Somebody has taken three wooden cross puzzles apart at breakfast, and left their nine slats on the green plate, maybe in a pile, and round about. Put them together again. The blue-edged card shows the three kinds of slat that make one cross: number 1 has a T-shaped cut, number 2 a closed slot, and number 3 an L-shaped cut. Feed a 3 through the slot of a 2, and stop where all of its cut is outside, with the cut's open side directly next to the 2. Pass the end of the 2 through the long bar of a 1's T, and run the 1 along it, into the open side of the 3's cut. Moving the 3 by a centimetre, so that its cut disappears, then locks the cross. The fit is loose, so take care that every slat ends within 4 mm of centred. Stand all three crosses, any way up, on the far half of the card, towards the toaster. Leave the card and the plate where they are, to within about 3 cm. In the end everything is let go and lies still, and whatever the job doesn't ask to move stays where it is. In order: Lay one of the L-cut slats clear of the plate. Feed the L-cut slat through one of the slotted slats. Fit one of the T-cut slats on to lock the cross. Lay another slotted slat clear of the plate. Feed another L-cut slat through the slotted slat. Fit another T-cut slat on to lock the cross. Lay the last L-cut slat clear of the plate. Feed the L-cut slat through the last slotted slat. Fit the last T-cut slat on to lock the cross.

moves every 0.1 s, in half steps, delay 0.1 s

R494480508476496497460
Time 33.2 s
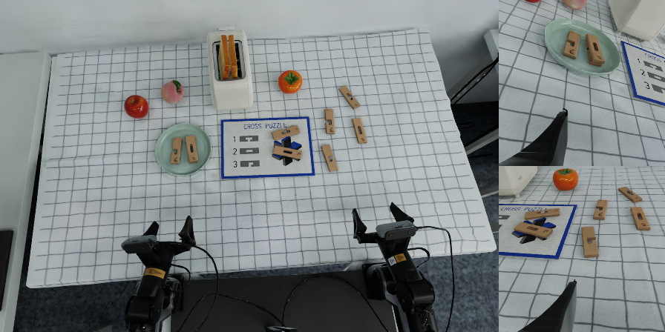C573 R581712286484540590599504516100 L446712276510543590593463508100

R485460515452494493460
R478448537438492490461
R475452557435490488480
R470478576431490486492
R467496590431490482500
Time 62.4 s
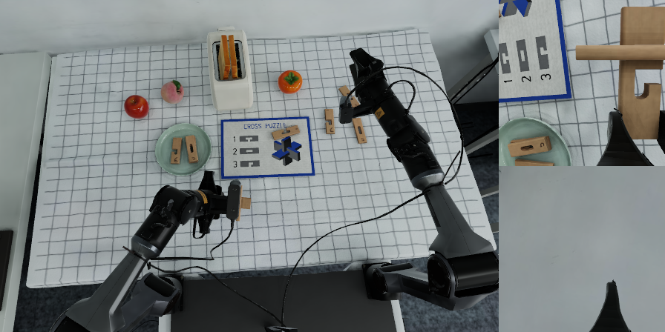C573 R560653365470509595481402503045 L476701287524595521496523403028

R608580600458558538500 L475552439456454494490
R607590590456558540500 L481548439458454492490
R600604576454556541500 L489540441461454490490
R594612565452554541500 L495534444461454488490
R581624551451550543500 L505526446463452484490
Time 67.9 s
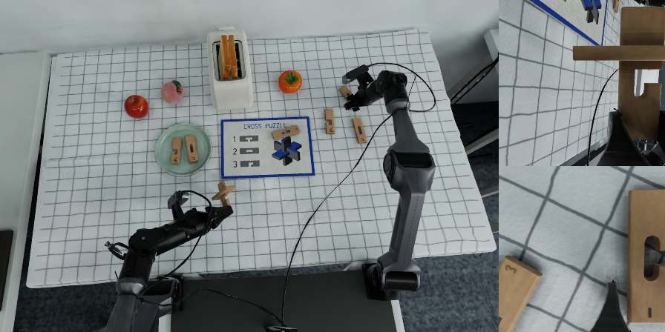C573 R586742383488596524588498548045 L484702281575551542550415514028

hold
hold
R500498500500500500460
R500498500500500500460
R500498500500500500469
R500498500500500500473
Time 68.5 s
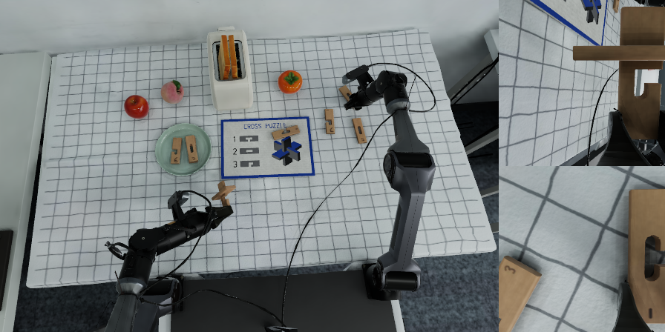C573 R586742383488596525588499548028 L484702281575551542550415514028

R500498500500500500473
R500500500500500500473
R500468500
R500438500
R476418493502492504490
R451412483502486508490
R427430474501480512490
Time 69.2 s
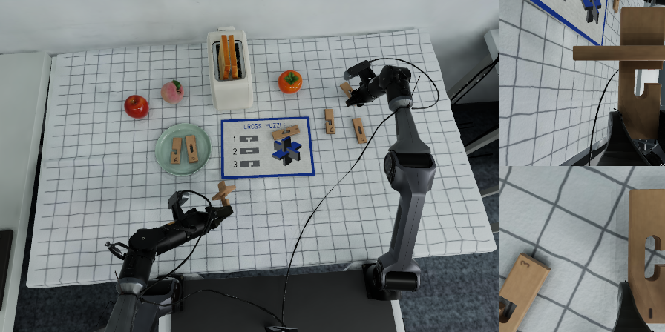C573 R585735382487596524587499550028 L484702281575551542550415514028

R412446471501474514490
R404462464499472514490
R426478468497478512490
R430478466497480512490
R426474462499478512490
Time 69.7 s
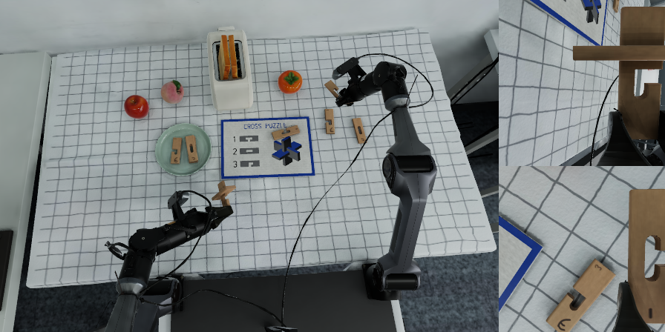C573 R571726378475594522579506562028 L484702281575551542550414514028

R418470457499476514490
R432474466501480512490
R430472466501480512490
R428470462503478514490
R422468456503476514490
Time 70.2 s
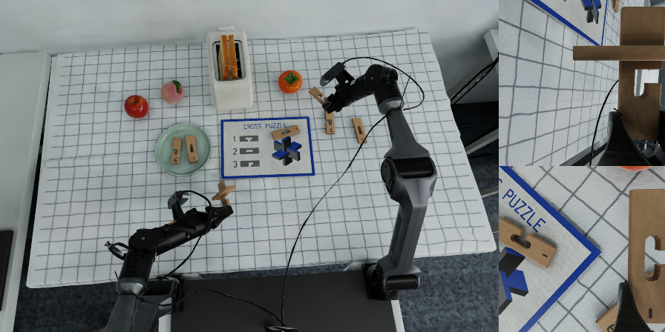C573 R558723371464592517569514571028 L484702281575551542550414514028

R438472466503482512490
R436470462503482512490
R432470458503480514490
R427466450505478516490
R440470463505482512490
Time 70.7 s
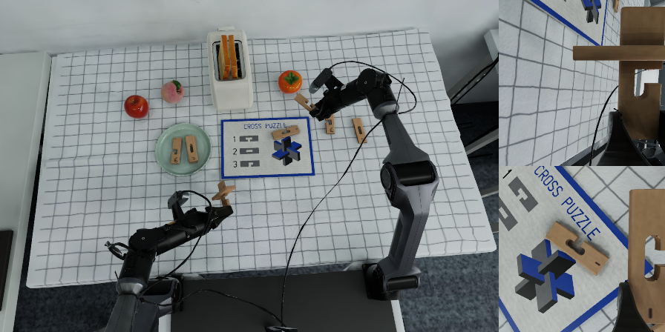C573 R546719362454588512557519580028 L484702281575551542550414514028

R440470459505482514490
R439468452503482514490
R431466444503480516490
R442470455503484514490
R443470453505484514490
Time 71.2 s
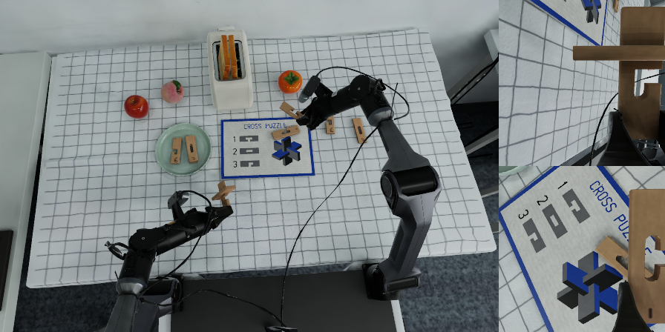C573 R534714353444583507545523586028 L484702281575551542550414514028

R443468447505484516490
R439464438505482518490
R449470451503484514490
R449468447503484514490
R449468441503484516490
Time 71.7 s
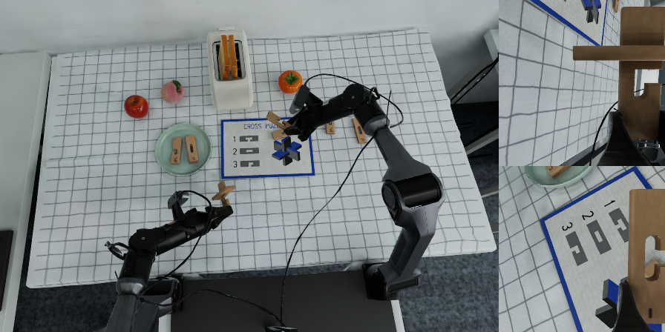C573 R524709343436577502534526591028 L484702281575551542550414514028

R444464429505482518490
R453470443505486514490
R455468443505486516490
R457468437505486516490
R452464427505484520490
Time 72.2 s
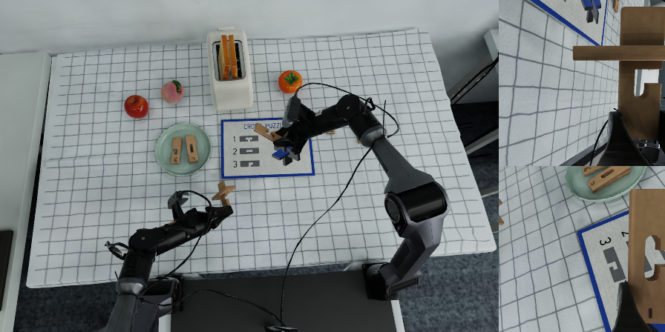C573 R516704332429570497522527594028 L484702281575551542550414514028

R459470442503486516490
R461468438503486516490
R464468432503486516490
R463464420505484520490
R468470436505488516490
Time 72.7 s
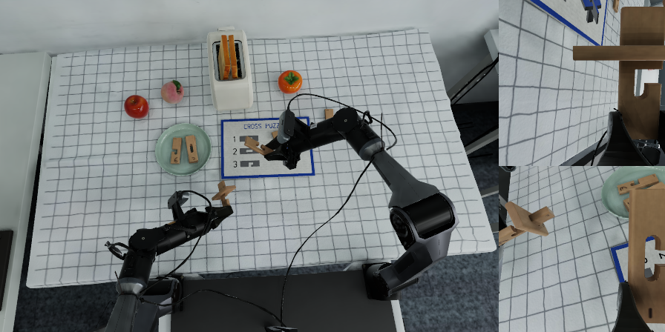C573 R508699320422562492511527596028 L484702281575551542550414514028

R469474438503488516490
R473476440503490514490
R473478438503490514490
R475478442503492514490
R481480453503494512490
